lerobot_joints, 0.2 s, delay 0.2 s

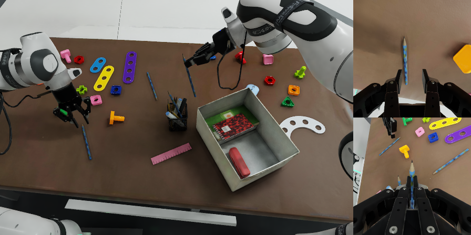R joints -9 17 30 -98 51 114 -74, 564 -17 249, -17 80 -58, 92 -9 -39, 6. L joints -11 0 11 -131 -12 107 -20, 402 385 63, -38 -23 -89, 49 -87 2, 38. Camera -8 -38 847, 51 6 -86, 9 -100 -2
{"right_j1.pos": -8.6, "right_j2.pos": 17.2, "right_j3.pos": 29.7, "right_j4.pos": -98.1, "right_j5.pos": 50.6, "right_j6.pos": 113.7, "right_j7.pos": -73.7, "right_grip.pos": 7, "left_j1.pos": -10.6, "left_j2.pos": 0.1, "left_j3.pos": 10.6, "left_j4.pos": -130.9, "left_j5.pos": -12.4, "left_j6.pos": 106.7, "left_j7.pos": -19.8, "left_grip.pos": 43}

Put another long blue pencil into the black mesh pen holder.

{"right_j1.pos": -13.3, "right_j2.pos": 12.8, "right_j3.pos": 32.5, "right_j4.pos": -102.0, "right_j5.pos": 60.1, "right_j6.pos": 104.0, "right_j7.pos": -93.3, "right_grip.pos": 0, "left_j1.pos": -10.2, "left_j2.pos": 2.5, "left_j3.pos": 10.9, "left_j4.pos": -133.7, "left_j5.pos": -10.8, "left_j6.pos": 112.4, "left_j7.pos": -17.7, "left_grip.pos": 43}
